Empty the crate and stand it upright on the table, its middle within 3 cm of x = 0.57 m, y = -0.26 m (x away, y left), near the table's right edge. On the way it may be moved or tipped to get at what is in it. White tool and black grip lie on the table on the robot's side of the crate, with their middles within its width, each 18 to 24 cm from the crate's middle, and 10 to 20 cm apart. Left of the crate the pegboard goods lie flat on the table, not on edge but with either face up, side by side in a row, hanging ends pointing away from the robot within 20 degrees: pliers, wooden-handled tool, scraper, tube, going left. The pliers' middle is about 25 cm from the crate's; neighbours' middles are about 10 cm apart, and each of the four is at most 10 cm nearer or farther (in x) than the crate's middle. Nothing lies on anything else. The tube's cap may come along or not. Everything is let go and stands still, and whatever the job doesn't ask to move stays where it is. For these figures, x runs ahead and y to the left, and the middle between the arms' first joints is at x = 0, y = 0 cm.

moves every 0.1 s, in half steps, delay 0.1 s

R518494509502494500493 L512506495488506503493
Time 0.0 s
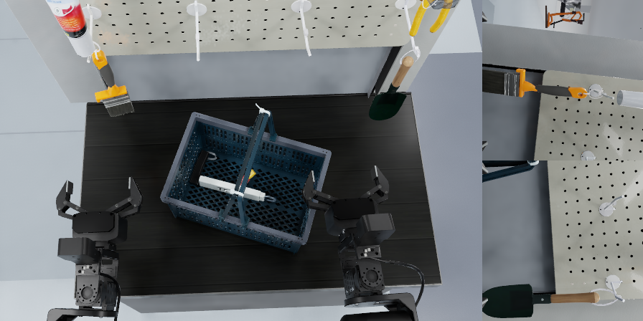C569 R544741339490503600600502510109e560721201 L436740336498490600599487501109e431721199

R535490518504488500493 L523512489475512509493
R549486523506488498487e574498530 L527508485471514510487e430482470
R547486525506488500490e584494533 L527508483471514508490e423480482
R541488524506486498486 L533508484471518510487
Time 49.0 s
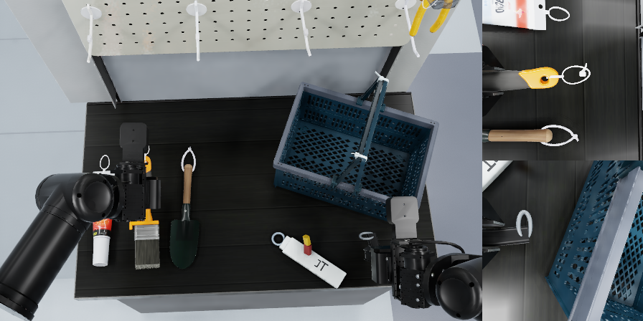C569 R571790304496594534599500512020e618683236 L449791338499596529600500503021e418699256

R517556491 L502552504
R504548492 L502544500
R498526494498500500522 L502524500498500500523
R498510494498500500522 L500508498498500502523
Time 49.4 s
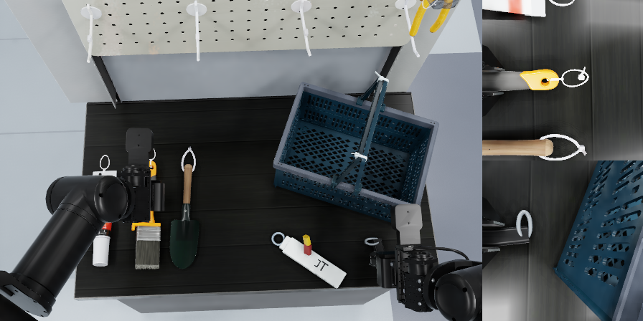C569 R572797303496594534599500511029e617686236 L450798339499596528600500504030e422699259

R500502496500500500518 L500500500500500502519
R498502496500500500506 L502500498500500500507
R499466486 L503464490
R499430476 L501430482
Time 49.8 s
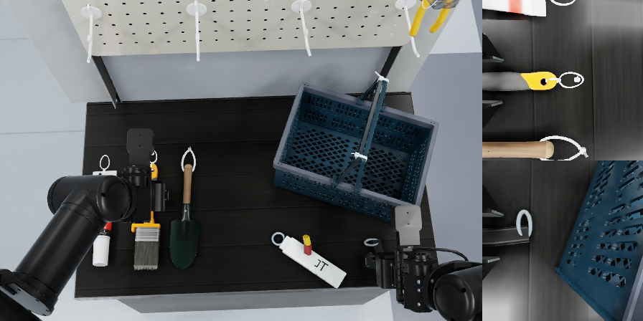C569 R572792301496594533599500511040e619682235 L450793337498596527600501504042e419699257

R505414476 L501414484
R505414476 L503414482
R503450486 L503452488
R500484496 L502488498
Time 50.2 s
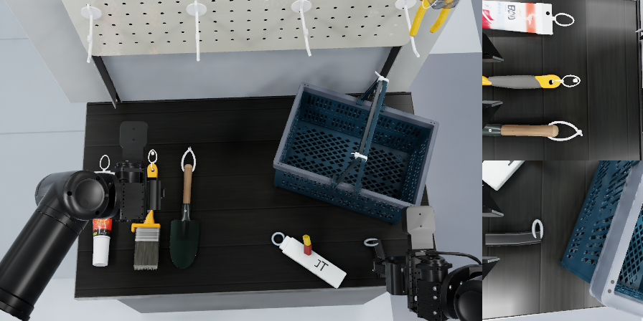C569 R573779298496594534599500511040e624674233 L450779335499596528600500504043e413700254

R498500496 L500504496
hold
hold
hold
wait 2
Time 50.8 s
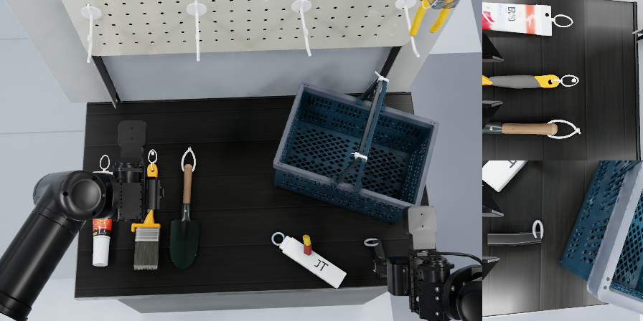C569 R573779298496594534599500511040e625671232 L450780335499596528600500504043e410700251

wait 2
R500468506514498503505 L483482485508500500500
R499434512530498504505 L464462472516500501500
R500424508532500504508 L450456465518500501505
R498428502530500504506 L454456465520500501505
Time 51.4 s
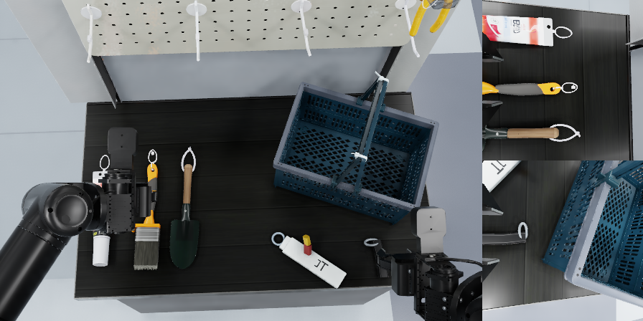C569 R573768302494586551599500511046e627666229 L444773330498593536600500503044e403700244

R498428500532498504508 L454456465520500501506
R498430500532498504506 L454456463520500501500
R500432502530498504508 L454456465520500501505
R500430508530500504506 L454456463518500501500
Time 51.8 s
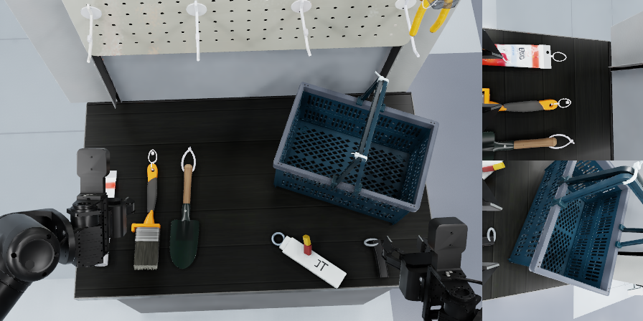C569 R572751305491570571599500512054e630656226 L435764324498587550600500503050e390696230

R501428516530500504505 L452456463518500501505
R499428520530500506500 L452456463520500501500
R501432524528500504500 L458460466518500501505
R499440524526500503500 L462466466514500501500
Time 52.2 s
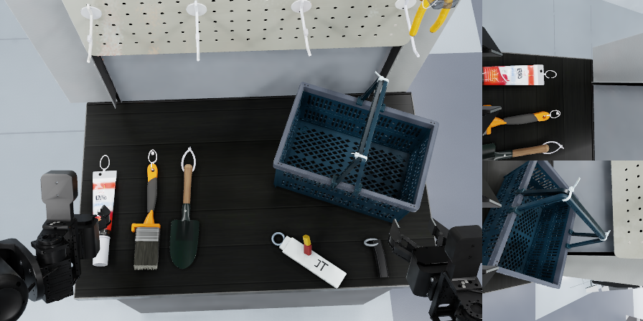C569 R572734310489551585599500512059e630652225 L426755318498579562600500504055e380688218

R499452522522500503500 L471474474512500501500
R501454524520500501500 L471474474512500503500
R500444530524500501500 L470468472514500501500
R500448530522500503500 L469472476512500501500
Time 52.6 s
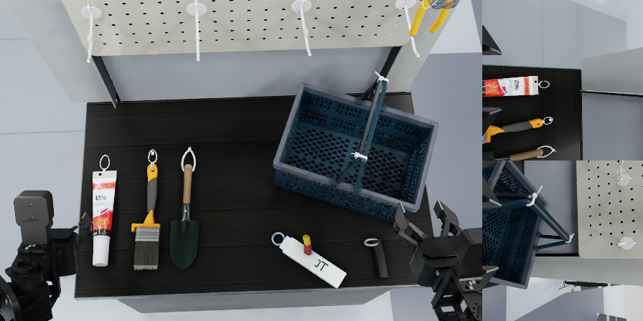C569 R572722315488534593599500513059e630652225 L419747313498571570600499504057e373677210

R500448532522500503500 L485490483
R500438536526500503500 L498498492
R500444532524500503500
R500446534524500501500 L500496502
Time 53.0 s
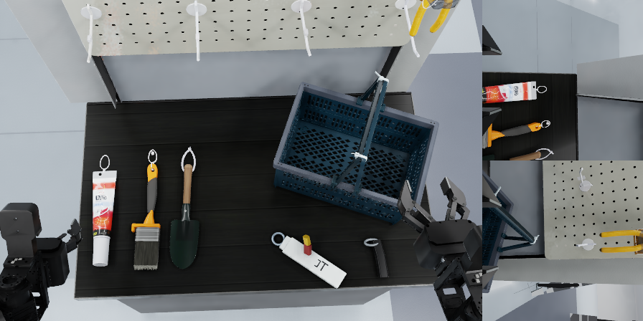C569 R572712321487520597599500513059e630653226 L417747311498571571600500504057e371672208

R500442540526502503500 L500496502
R500454532520502503500 L500496504
R500456536520500503500 L500496504
R499448546526500503500 L500496502
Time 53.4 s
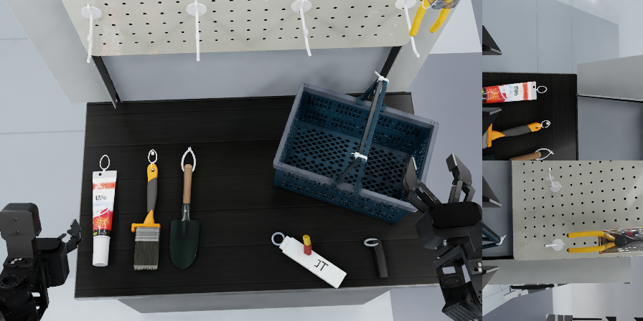C569 R572702328488504599599500512059e630657227 L417747311497571571600500504057e371672208

R500462534518500501500 L500496502
R500470536516500501507 L500496504
R499462548522500503507 L500496504
R499458558524500503508 L500496504
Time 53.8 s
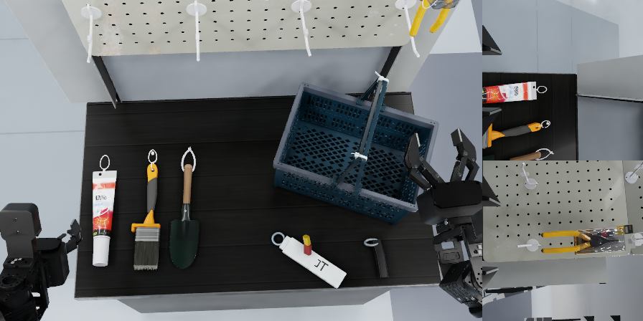C569 R571693337487488598599500513065e627665230 L417747311497571571600500504057e371672208

R501458558524500503505 L500494504
R500474536516500503500e486540507 L500496504
R500478532512500503500e486538505 L500496502
R502482534512502501500
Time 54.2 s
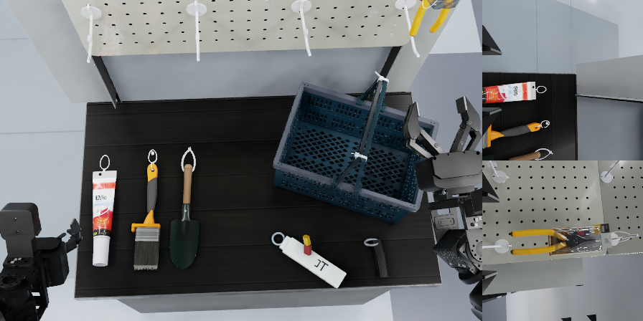C569 R571688344487477596599500513068e625672232 L417747311497571571600500504057e371672208

R502480534514502501500
R499486522508500500500
R501486518508500502507
R501486520508500500507
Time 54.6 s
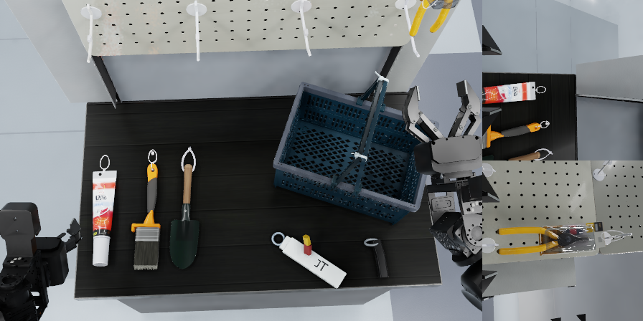C569 R571685350488470594599500513072e622678235 L417746311497570571600500504057e371672208

R499488520508500500505
R499486516508500500500
R501488514506500500500
R501488514506500500500
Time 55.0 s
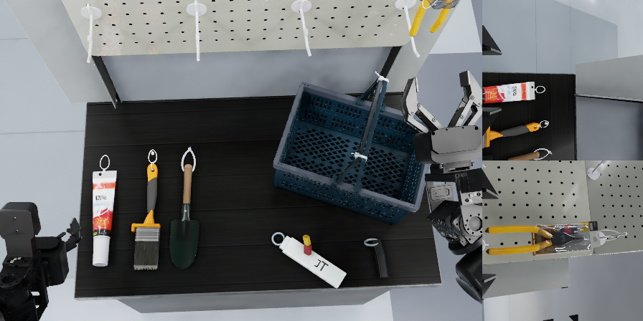C569 R571683352488466593599499513075e620681236 L417746311497570571600500504057e371672208

R499488514506500502500
R499490512
R500494508
R500496504
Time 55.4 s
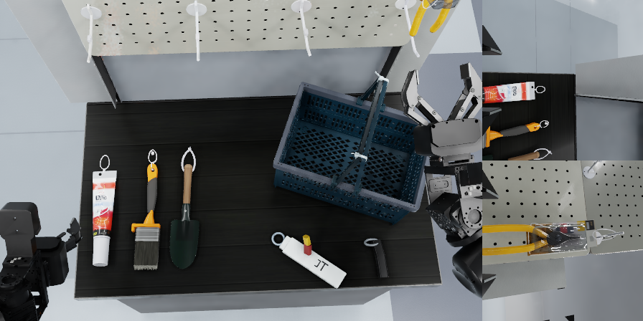C569 R571682354488464592599500513075e619682238 L417746311497570571600500504057e371672208

hold
hold
R497488524
R493480546
R493470554
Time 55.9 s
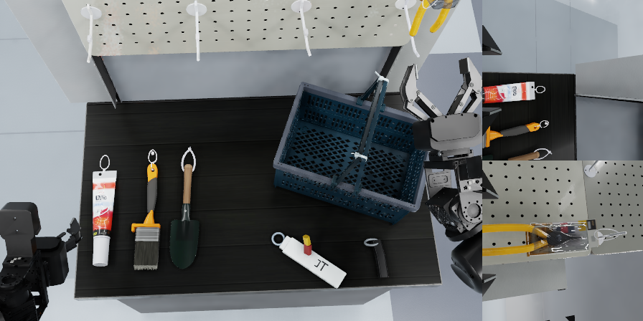C569 R571680359488464592599500513075e617683240 L417746311497570571600500504057e371672208

R493470554
R493472550
R496476544
R496480540502502500491
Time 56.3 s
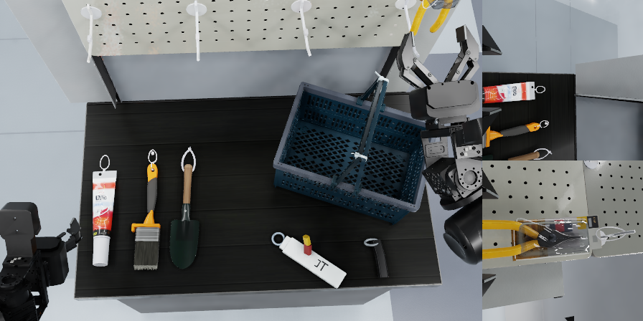C569 R569676368488464592599500513075e614685245 L417746311497570571600500504057e371672208

R496480538502502500491
R497488524502500500460
R500492508502500500460
R500498502500500500460
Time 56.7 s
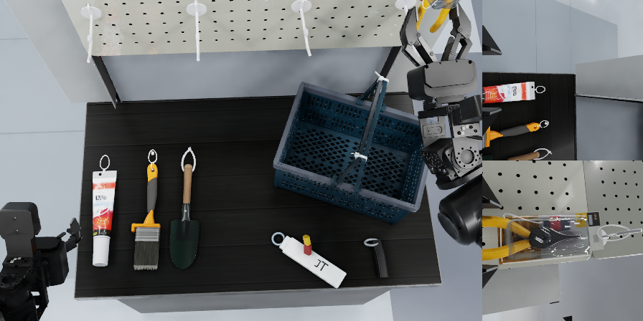C569 R569673373488463592599500512049e611686249 L417746311497570571600500504057e371672208

R500498500500500500460
R498488498500500500460
R498476496500500500460
R501472476
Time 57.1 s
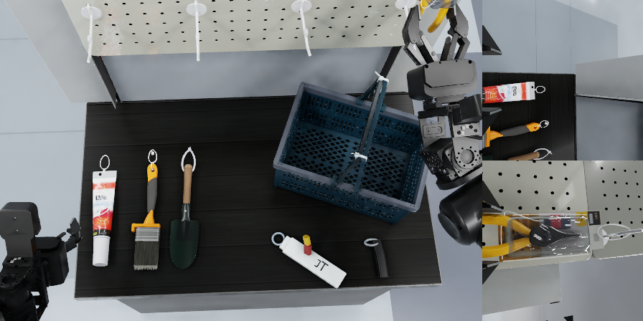C569 R568672373488464592599500512049e613685247 L417746311497570571600500504057e371672208

R502474456
R503484452
R500490458
R500490466
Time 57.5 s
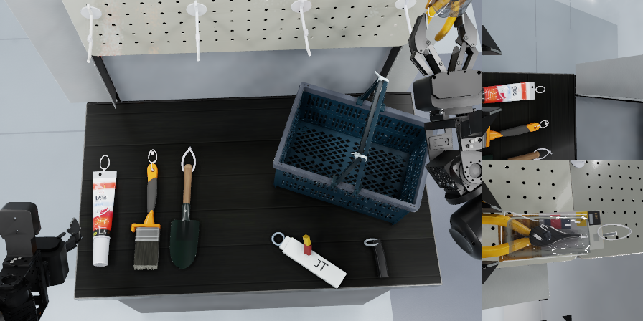C569 R569668364489463592599500512049e617681244 L417746311497570571600500504057e371672208

R499494480
R501494484
R501492482e507498484
R501492482e507498484
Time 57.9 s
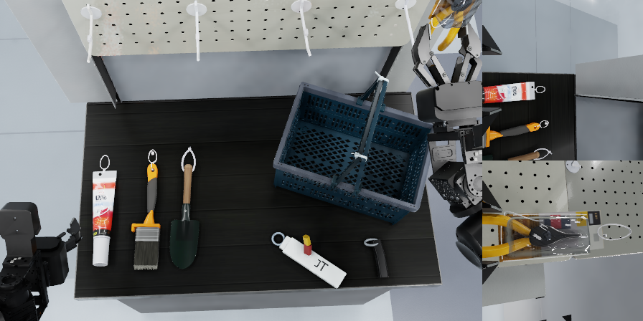C569 R569667360488463592599500512049e620678241 L417746311497570571600500504057e371672208

R501496484
R501496484
R499492484
R501492486
